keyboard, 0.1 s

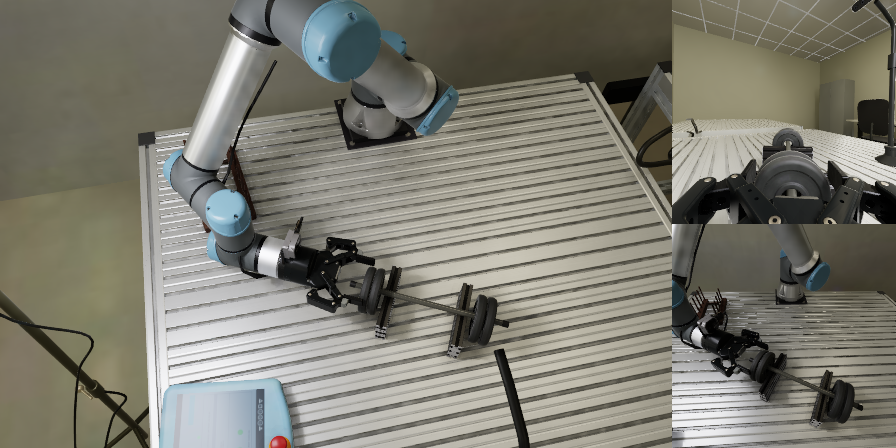R 61 1036 541, 96 0 -28, -28 0 -96, 88. Camera 1126, 0 84 55, 100 0 0

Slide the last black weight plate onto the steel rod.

> a2 r4
